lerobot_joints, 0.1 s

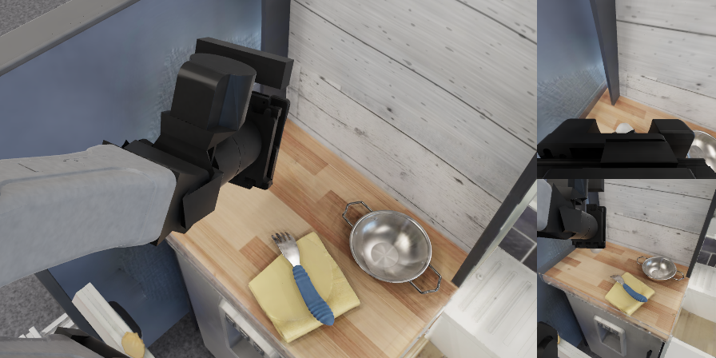R joints 18 72 26 12 -3 -4, 313 106 77, 78 30 -55, 38 -93 3, 27. Camera 40 -184 598, 41 41 -82, 71 -71 0
{"j1.pos": 17.9, "j2.pos": 72.1, "j3.pos": 26.0, "j4.pos": 12.4, "j5.pos": -2.7, "j6.pos": -3.8, "grip.pos": 36}

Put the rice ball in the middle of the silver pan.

{"j1.pos": 8.9, "j2.pos": 69.6, "j3.pos": 23.7, "j4.pos": 9.8, "j5.pos": -7.8, "j6.pos": -7.5, "grip.pos": 29}
